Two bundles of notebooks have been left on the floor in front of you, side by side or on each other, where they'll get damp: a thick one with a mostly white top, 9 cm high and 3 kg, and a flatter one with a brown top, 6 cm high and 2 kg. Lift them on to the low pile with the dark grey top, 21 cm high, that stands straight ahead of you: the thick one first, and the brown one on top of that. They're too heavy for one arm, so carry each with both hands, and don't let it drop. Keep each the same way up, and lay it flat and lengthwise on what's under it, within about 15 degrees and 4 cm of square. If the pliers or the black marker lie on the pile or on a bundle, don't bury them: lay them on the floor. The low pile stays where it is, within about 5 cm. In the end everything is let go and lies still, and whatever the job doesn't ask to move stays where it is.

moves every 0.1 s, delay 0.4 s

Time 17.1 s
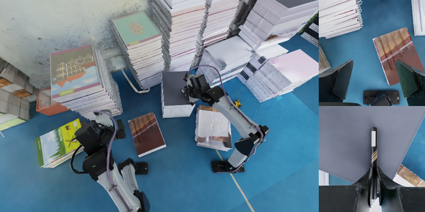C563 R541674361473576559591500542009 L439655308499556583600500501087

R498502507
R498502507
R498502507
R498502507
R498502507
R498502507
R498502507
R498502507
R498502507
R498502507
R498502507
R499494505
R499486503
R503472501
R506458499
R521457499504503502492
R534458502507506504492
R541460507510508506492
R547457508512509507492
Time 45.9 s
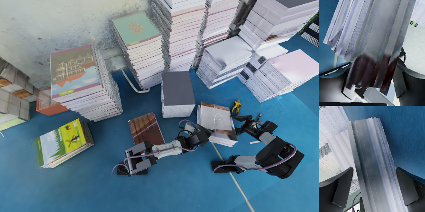C563 R620711332458548577500584446087 L576696306568552551526417550063

R500503506507500502500 L507485500502501489490
R500502506507500502500 L507485500502501489490
R500502506507500502500 L507485500502501489490
R499502506507500502500 L507485500502501489490
R499501506506500502500 L507486500502501489490
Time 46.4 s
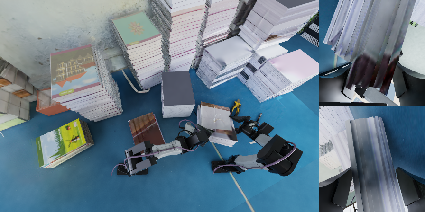C563 R618713333457541580497588453087 L576696306568552551526417550063

R498501506506500502500 L507485500502501489490
R498501506505500502500 L507485500502501489490
R498501506505500502500 L507485500502501489490
R499501506505500502500 L507485500502501489490
R499501506505500502500 L507486500502501489490
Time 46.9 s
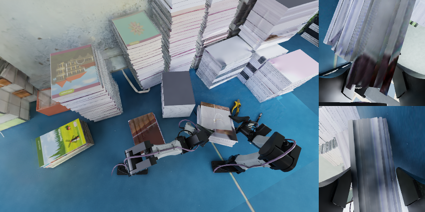C563 R617713334456533583494592460087 L576696306568552551526417550063

R498501506504500502500 L507486500503501489490
R495502506502500503500 L507486500503502490490
R493502506 L507486500503502490490
R493502506499500503500 L507486500503502490490
R493502506498499504500 L507486499504502490490
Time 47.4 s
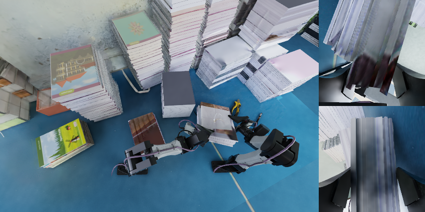C563 R616713336455526585493594467087 L576696306569552551525418551063

R493502507498499503500 L507486499504502491490
R492502507498499503500 L507487499504502491490
R493502506497499503500 L506487499504502491490
R496502505498500503500 L506487499504503491490
R498503504498501503500 L506487499504503491490
